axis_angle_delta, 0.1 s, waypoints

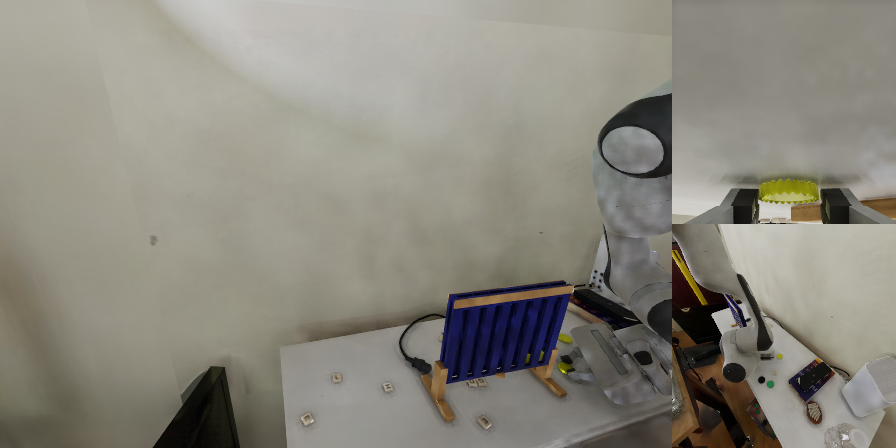R 408 -156 14, 54 54 -64, -71 71 0, 34. Camera 139 542 531, 89 -35 -31, -37 -93 0

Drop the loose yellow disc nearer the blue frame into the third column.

position: 0.1 -0.1 0.0; rotation: 0.11 -0.37 0.92 0.2; gripper: 2.7
